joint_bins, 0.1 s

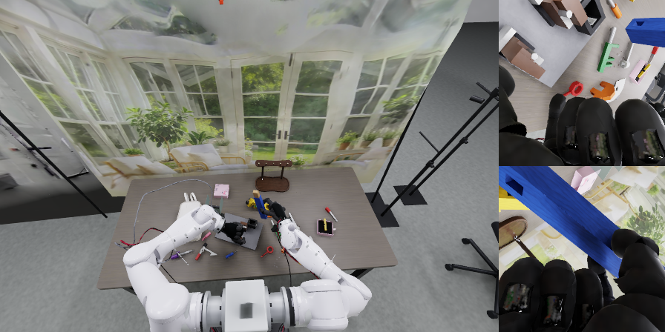R joints -80 -49 49 -99 -7 6 -22, 509 -98 201, 34 92 -21, -94 34 -2, 21, tips -16 -134 205, -5 -157 197, -10 -118 108, 4 -116 106, 15 -113 97. L joints 35 -48 -10 -86 123 -33 53, 393 39 117, 25 -8 -96, -36 -93 -1, 50, tips -30 128 201, -13 179 193, -8 128 111, 4 125 96, 20 119 86. Camera -103 -8 1268, 65 -3 -76, -5 -100 -1

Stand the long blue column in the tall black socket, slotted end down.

127 125 127 129 128 126 126 0 128 128 128 128 128 128 128 128 128 128 128 128 128 128 128 128 128 128 128 128 128 128 143 128 128 128 128 128 128 128 128 128 128 128 128 128 128 128
